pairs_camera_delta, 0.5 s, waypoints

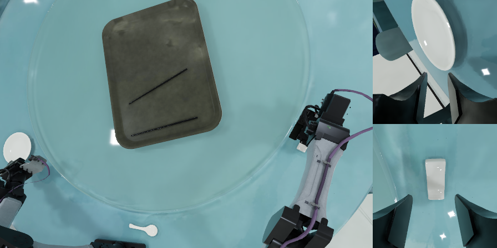R 389 52 832, 32 -1 95, 85 46 -27, 62. L -693 165 1040, -30 -57 77, 47 61 64, 30. Camera 909, -21 -18 -96

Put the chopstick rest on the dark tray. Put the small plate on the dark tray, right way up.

R: position x=+11 y=-3 z=+14 rotation rx=+1.2 ry=+0.8 rz=-0.4 | L: position x=+5 y=+1 z=+14 rotation rx=-0.1 ry=+0.0 rz=+0.0 grip=+1
